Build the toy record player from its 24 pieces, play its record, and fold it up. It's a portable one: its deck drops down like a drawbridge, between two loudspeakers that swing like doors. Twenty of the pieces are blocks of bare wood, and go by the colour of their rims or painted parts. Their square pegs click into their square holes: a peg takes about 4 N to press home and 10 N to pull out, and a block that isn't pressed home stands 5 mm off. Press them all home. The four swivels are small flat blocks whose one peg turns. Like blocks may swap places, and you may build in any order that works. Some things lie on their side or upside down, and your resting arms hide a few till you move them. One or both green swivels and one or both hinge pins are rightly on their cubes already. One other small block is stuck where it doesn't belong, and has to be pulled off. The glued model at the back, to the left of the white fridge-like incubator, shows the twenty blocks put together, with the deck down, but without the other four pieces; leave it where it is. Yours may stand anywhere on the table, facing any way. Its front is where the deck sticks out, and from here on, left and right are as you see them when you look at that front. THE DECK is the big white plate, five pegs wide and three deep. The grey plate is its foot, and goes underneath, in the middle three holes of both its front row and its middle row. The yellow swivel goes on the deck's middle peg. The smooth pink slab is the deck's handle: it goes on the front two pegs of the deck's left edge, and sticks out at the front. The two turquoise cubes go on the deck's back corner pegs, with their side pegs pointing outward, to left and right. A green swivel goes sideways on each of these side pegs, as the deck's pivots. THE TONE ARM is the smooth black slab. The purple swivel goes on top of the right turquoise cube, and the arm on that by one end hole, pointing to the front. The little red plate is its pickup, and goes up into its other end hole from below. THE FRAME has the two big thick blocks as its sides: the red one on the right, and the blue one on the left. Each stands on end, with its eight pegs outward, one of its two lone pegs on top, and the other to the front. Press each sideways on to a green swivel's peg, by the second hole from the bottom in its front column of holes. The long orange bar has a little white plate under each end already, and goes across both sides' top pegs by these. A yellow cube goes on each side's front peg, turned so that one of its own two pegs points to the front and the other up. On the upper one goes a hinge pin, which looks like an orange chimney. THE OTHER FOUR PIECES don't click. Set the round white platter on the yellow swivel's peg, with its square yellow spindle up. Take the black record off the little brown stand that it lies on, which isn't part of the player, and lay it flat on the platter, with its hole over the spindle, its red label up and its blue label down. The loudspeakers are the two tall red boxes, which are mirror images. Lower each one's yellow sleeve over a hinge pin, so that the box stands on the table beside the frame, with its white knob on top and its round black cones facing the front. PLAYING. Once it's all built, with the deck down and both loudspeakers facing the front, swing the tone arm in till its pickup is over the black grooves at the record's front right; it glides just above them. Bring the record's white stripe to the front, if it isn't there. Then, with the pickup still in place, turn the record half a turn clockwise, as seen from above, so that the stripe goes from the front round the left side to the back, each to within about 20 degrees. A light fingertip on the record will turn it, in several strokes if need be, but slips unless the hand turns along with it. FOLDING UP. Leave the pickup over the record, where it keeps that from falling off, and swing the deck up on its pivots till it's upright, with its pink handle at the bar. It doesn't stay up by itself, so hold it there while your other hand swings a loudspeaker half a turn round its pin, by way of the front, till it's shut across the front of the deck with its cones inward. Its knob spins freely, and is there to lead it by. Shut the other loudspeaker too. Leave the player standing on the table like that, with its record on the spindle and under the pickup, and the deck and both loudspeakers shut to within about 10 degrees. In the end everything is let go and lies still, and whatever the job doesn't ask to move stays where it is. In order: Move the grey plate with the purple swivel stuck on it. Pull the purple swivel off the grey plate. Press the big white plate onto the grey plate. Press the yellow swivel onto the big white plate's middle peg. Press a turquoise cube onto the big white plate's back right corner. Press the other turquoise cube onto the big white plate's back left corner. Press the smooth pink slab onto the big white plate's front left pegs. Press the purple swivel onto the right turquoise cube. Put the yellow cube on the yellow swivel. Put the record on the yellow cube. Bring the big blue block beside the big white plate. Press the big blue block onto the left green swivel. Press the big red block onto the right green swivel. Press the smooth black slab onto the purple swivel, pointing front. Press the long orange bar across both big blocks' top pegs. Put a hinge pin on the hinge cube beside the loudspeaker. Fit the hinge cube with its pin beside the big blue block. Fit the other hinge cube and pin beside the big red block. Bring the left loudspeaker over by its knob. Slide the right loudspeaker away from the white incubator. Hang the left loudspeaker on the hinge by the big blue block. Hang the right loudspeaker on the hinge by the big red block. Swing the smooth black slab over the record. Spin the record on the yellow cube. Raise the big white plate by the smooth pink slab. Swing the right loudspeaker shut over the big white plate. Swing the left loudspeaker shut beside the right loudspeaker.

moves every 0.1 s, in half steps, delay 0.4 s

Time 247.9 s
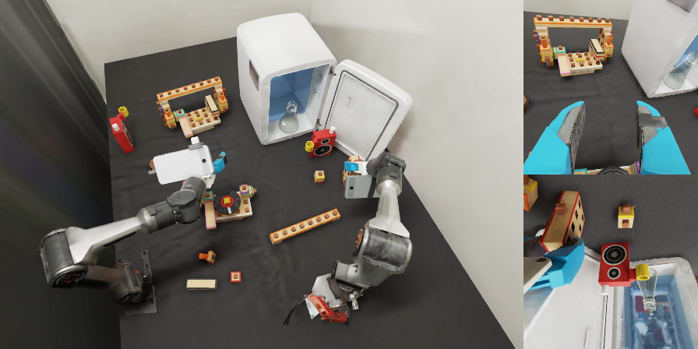C559 R591732403500587550400500499042 L467703392505550587598482505059

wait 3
R496464499 L488490498495484479500
R490430498 L475476497491470456500
R443410504500496500490 L463470490482450429500
R401402514503494499490 L452470484474436409500
R363414513504494500490 L456478475467428400500
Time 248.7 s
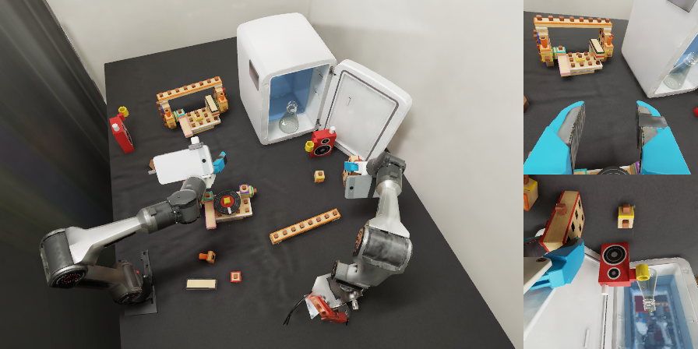C559 R591732402499587549400500499042 L467702392505550587598481506059

R352426509506494502490 L465488468465428395500
R351438500507496503490 L481498461460426395500
R355442495509496503490 L490504458458426395500
R356454487511498504490 L504510455453424397500
